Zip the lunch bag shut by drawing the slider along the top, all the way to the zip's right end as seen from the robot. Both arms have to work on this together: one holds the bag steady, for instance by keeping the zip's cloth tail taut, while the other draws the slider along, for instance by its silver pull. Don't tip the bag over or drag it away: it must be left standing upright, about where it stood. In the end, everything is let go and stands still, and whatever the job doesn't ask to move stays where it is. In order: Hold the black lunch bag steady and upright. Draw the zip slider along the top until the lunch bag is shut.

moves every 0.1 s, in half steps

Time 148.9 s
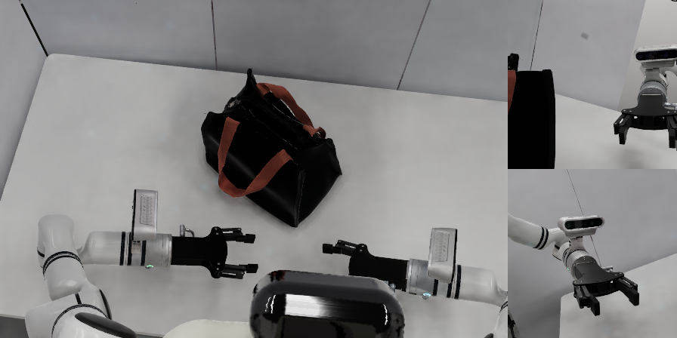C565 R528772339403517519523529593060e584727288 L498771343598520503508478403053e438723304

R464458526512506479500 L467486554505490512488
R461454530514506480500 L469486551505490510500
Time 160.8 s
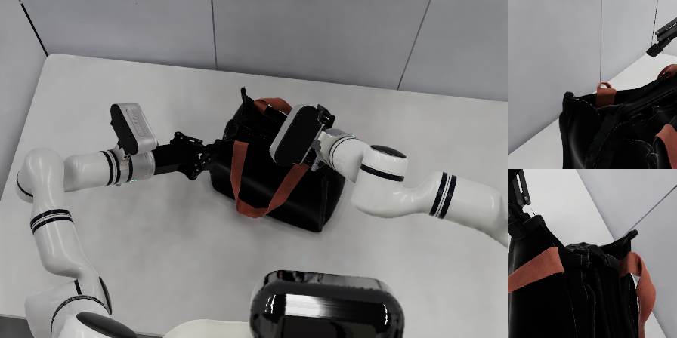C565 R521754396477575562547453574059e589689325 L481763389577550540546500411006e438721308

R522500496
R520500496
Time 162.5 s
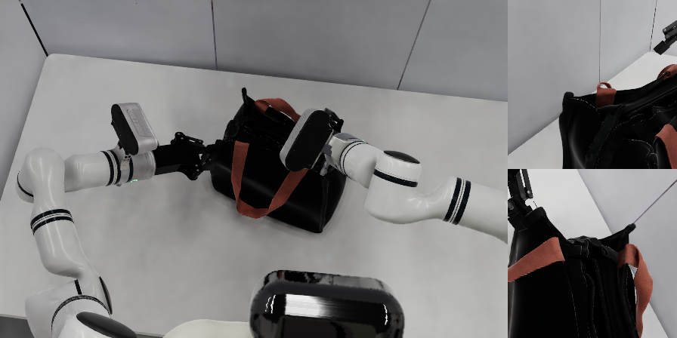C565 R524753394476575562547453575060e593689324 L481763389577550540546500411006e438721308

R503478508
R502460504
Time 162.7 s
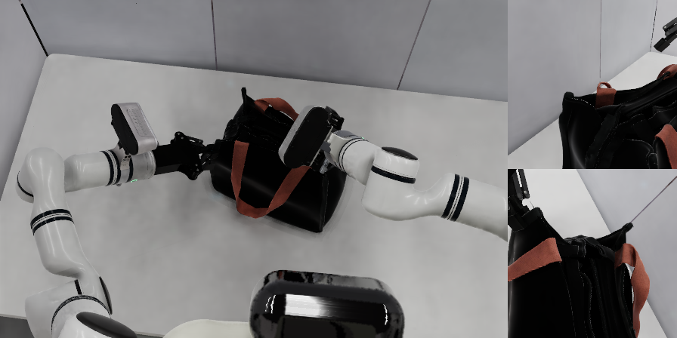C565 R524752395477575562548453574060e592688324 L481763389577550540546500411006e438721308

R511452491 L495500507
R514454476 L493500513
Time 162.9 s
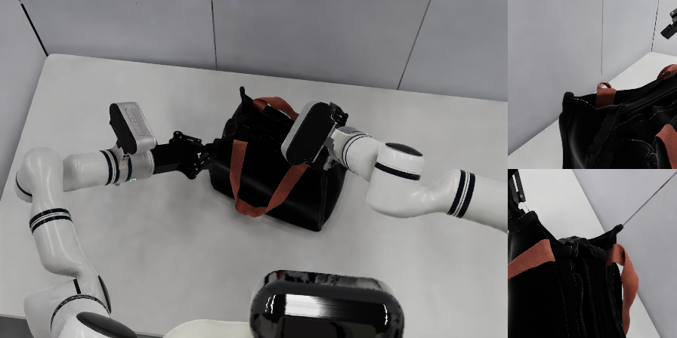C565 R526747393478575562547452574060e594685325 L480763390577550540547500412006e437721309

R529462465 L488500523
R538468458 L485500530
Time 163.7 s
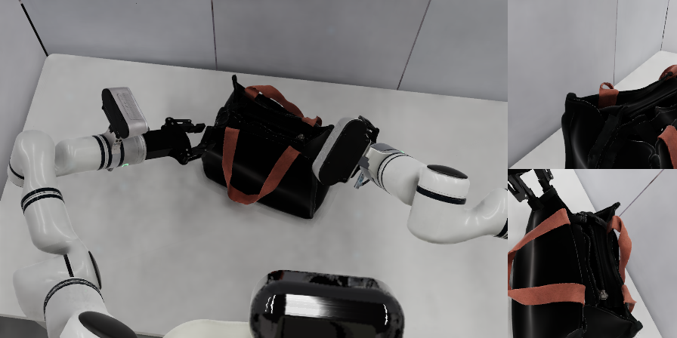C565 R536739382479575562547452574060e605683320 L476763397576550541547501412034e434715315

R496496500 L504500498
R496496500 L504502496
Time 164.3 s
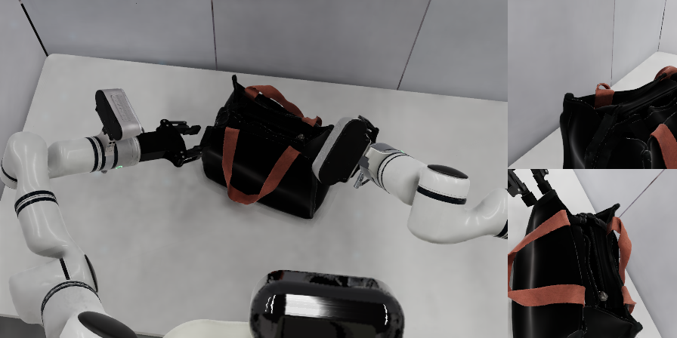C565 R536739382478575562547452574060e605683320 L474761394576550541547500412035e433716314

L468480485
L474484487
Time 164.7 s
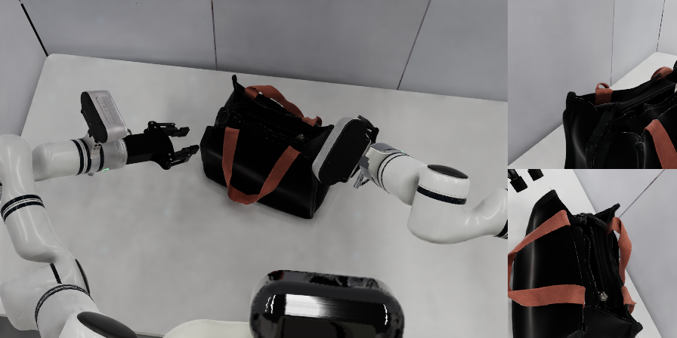C565 R536739382478575562547452574060e605683320 L470758392576550541547500412035e430716312

L487492495
L485490495
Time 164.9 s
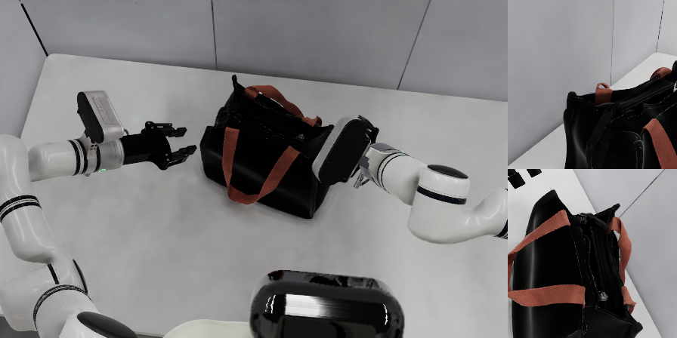C565 R536739382478575562547452574060e605683320 L468758392576550541547500412035e430715312

L487492495
L487492495
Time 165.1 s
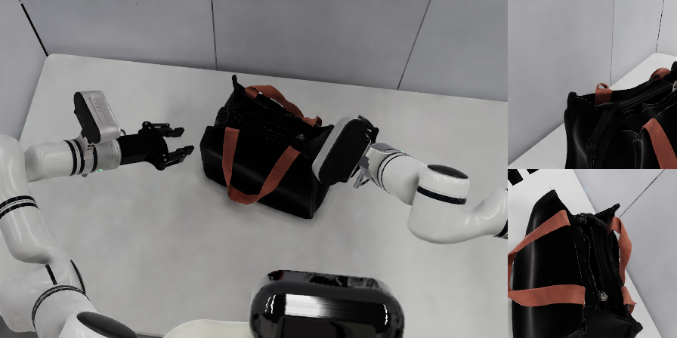C565 R536739382478575562547452574060e605683320 L467757391576550541547500412035e429715311

L489492495
L489492495
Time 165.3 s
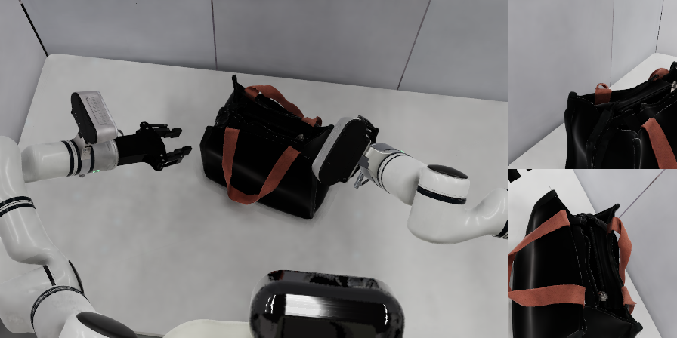C565 R536739382478575562547452574060e605683320 L466756390576550541547500412035e429715311

L492494497
L494498499
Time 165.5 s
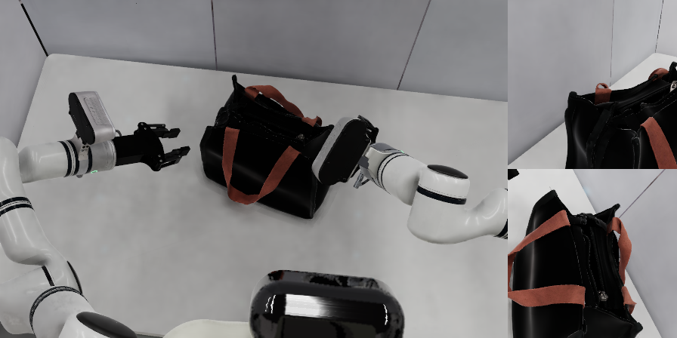C565 R536739382478575562547452574060e605683320 L466756390576550541547500412035e428715311

L498498500
hold
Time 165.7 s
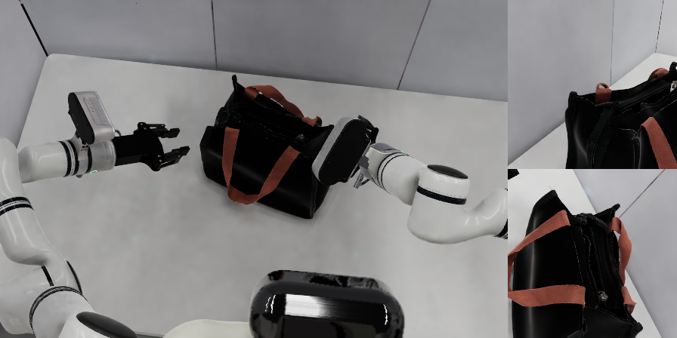C565 R536739382478575562547452574060e605683320 L466756390576550541547500412035e428715311

hold
hold
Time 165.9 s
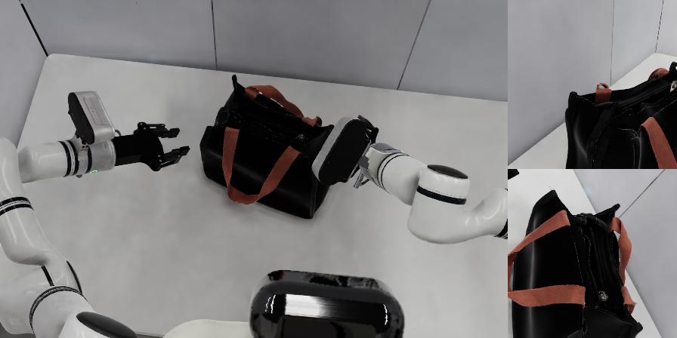C565 R536739382478575562547452574060e605683320 L466756390576550541547500412035e428715311

hold
hold
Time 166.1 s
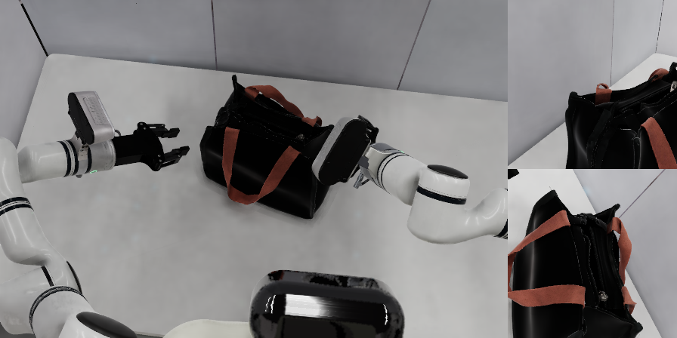C565 R536739382478575562547452574060e605683320 L466756390576550541547500412035e428715311

hold
hold
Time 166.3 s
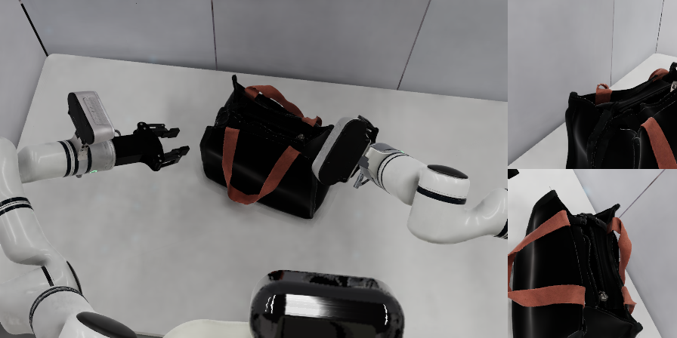C565 R536739382478575562547452574060e605683320 L466756390576550541547500412035e428715311

hold
hold
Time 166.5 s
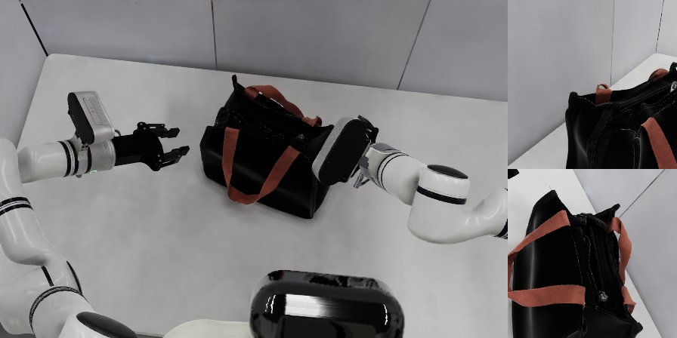C565 R536739382478575562547452574060e605683320 L466756390576550541547500412035e428715311

hold
hold
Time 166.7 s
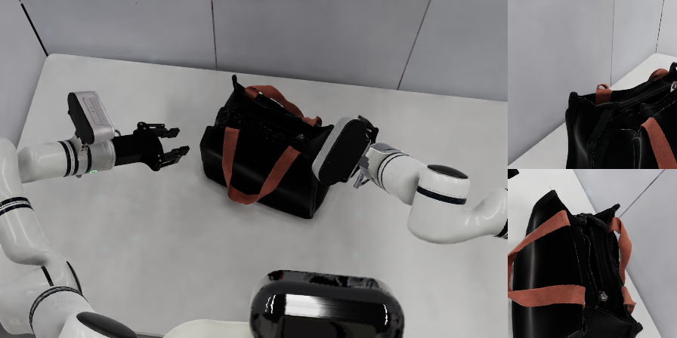C565 R536739382478575562547452574060e605683320 L466756390576550541547500412035e428715311

done
